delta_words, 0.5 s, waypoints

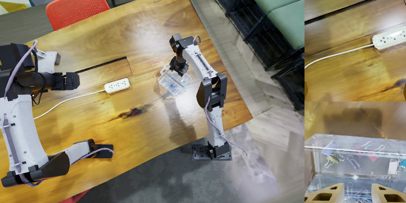R 142 799 426, 0 100 -3, 80 -2 -59, 26. L -355 542 260, 1 88 47, 100 -1 0, 94. Camera 855, 0 95 30, 100 0 0

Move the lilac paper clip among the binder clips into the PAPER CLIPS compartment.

R left 3 down 52 near 4 tipnear 1 tipright 1 close 1 L right 0 open 1
